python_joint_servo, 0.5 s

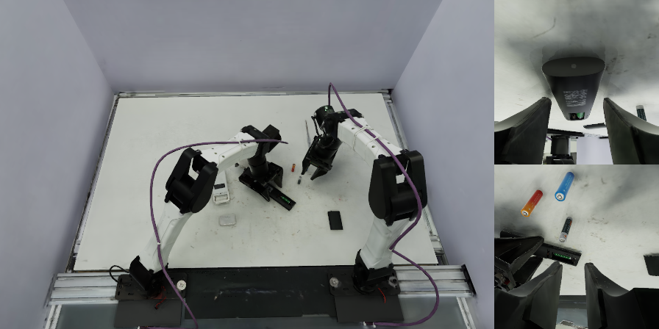R joints 13 107 83 -60 -8 42, 326 -179 86, 7 17 -98, -47 -86 -18, 24. L joints -42 138 113 -64 14 -91, 299 -59 16, -15 -18 -97, 75 -66 0, 62. Camera -170 19 950, 52 0 -85, -2 -100 -2
right.servo_j([0.218, 1.874, 1.454, -1.053, -0.144, 0.736])
right.gripper.move(0.024)
left.servo_j([-0.730, 2.407, 1.966, -1.124, 0.236, -1.597])
left.gripper.move(0.062)

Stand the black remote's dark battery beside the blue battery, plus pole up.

right.servo_j([0.366, 1.592, 1.163, -0.709, -0.010, 0.461])
left.servo_j([-0.730, 2.409, 1.966, -1.124, 0.236, -1.597])
